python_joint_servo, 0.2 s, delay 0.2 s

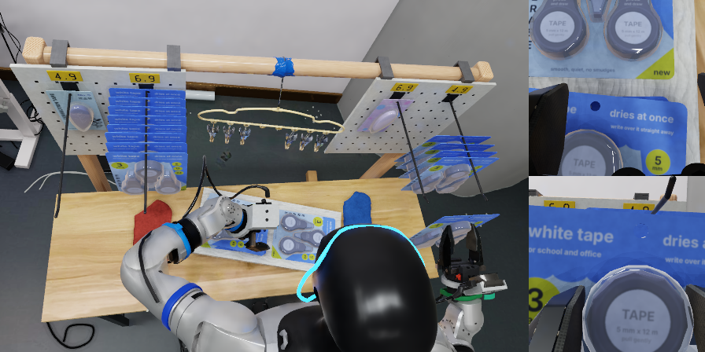R joints 30 -41 -11 -2 70 -56 39, 184 -322 307, 88 8 47, 7 -100 4, 47. L joints -55 54 -65 -3 -32 19 -43, 233 19 102, -4 -71 -70, -100 5 1, 63. Camera -5 194 939, 41 -19 -89, -4 -98 19
right.servo_j([0.531, -0.708, -0.198, -0.029, 1.230, -0.981, 0.685])
right.gripper.move(0.047)
left.servo_j([-0.966, 0.934, -1.126, -0.046, -0.554, 0.329, -0.744])
left.gripper.move(0.063)

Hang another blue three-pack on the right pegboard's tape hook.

right.servo_j([0.486, -0.745, -0.249, 0.034, 1.317, -0.971, 0.749])
right.gripper.move(0.028)
left.servo_j([-1.120, 0.818, -1.227, 0.205, -0.397, 0.224, -0.956])
left.gripper.move(0.064)
